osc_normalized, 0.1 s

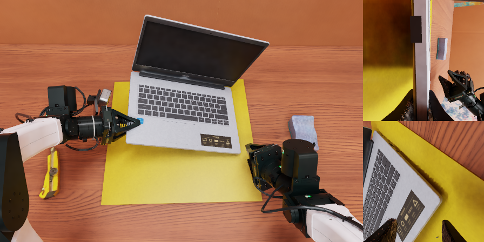R 314 -173 73, 69 32 -65, -62 -22 -76, 37. L 386 134 103, 27 -90 -34, 4 -34 94, 13. Camera 52 1 753, 47 1 -88, 1 -100 -1

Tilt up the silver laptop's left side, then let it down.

[0.005, -0.039, -0.002, -0.009, 0.024, 0.035, 0.36, -0.001, -0.001, -0.007, 0.002, 0.004, 0.002, 1.00]
